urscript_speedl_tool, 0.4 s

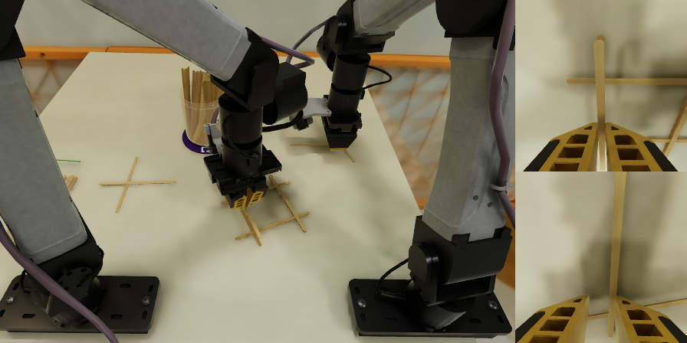R 171 438 507, 1 100 -1, -3 1 100, 19. L -13 418 331, 1 100 -6, 91 2 41, 4. Camera 454, 2 72 69, 100 -3 0

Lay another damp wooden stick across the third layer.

speedl(in_tool([0.001, 0.014, -0.051, -0.13, 0.03, 0.01]), a=5) # right
rq_move(200) # right
speedl(in_tool([-0.006, 0.003, 0.006, 0.00, 0.00, 0.00]), a=5) # left
rq_move(255) # left
